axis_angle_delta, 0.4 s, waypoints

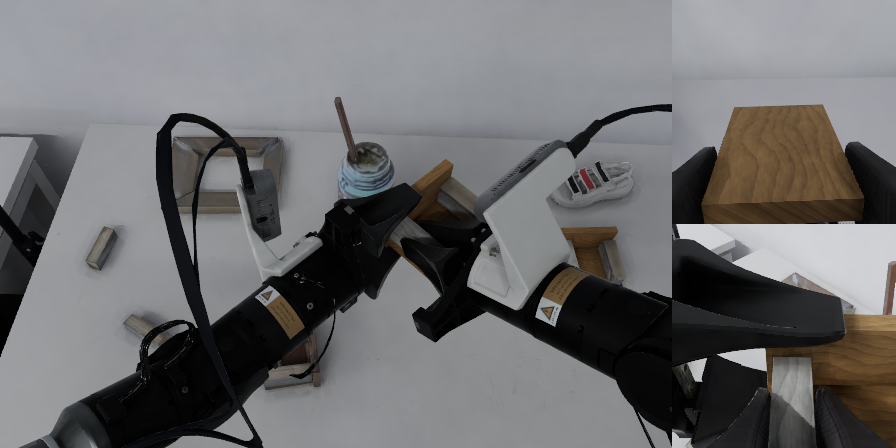R 275 -23 323, 63 64 -44, 71 -70 0, 17. L 302 -2 319, 71 -70 2, 0 2 100, 52. Camera -5 38 762, 56 3 -83, 6 -100 0

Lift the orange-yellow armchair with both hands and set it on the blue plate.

right position: -0.3 0.2 0.6; rotation: 0.09 0.70 0.71 0.6; gripper: 0.1
left position: -0.2 0.2 1.4; rotation: -0.84 -0.54 -0.05 1.3; gripper: 1.8
